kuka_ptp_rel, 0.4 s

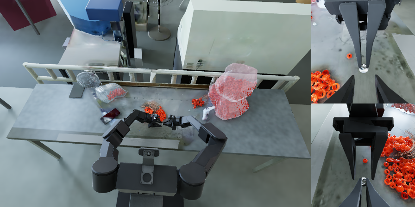R joints -60 34 88 -62 -45 47 -10, 479 -78 63, 7 89 -45, 100 -8 -1, 6. L joints 49 -10 -52 46 19 -67 -3, 481 -48 46, -8 -88 -47, -100 9 1, 31. Camera -156 -38 1316, 55 3 -84, 7 -100 1

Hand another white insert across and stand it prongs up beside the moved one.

R: GRIP(0.0)
L: PTP_REL {A1 -0.06, A2 0.15, A3 0.04, A4 0.29, A5 0.61, A6 0.18, A7 -0.79}
L: GRIP(31.8)
